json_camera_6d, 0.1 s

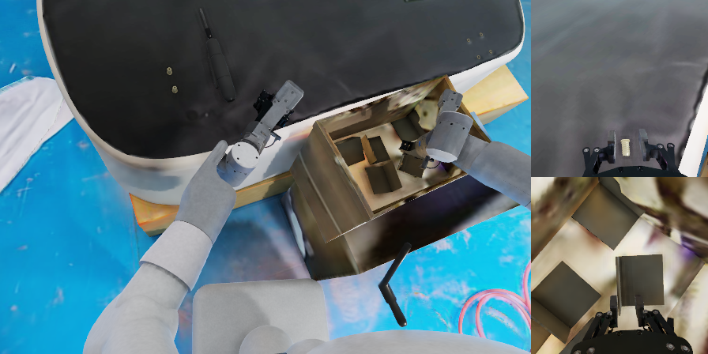R 399 -64 892, 16 5 99, 91 38 -17, 21. L 33 -191 817, 35 -67 66, 82 56 14, 28. Camera 1486, 17 -34 -92
{"right": {"position": [0.399, -0.064, 0.892], "rotation": [0.386, -0.922, -0.020, 0.908, 0.384, -0.168], "gripper": 0.021}, "left": {"position": [0.033, -0.191, 0.817], "rotation": [0.464, -0.489, -0.739, 0.815, 0.562, 0.140], "gripper": 0.028}}

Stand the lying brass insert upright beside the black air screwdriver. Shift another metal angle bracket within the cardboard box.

{"right": {"position": [0.397, -0.065, 0.900], "rotation": [0.392, -0.920, -0.016, 0.908, 0.390, -0.153], "gripper": 0.020}, "left": {"position": [0.031, -0.190, 0.823], "rotation": [0.462, -0.488, -0.740, 0.817, 0.559, 0.142], "gripper": 0.029}}
